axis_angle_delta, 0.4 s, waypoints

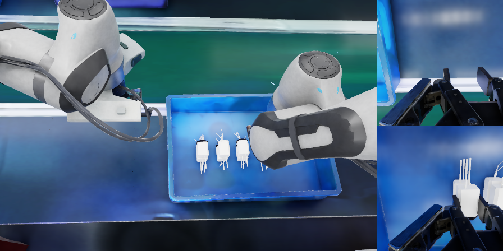R 341 -248 66, 0 0 -100, -2 100 0, 27. L 390 131 140, 0 1 -100, -2 100 1, 42. Camera 0 7 857, 45 -6 -89, -3 -100 5

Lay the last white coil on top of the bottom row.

right position: -0.2 0.0 -0.1; rotation: -0.32 0.91 0.26 0.2; gripper: 0.0
left position: 0.2 -0.1 -0.1; rotation: -0.03 1.00 0.03 0.2; gripper: 4.2
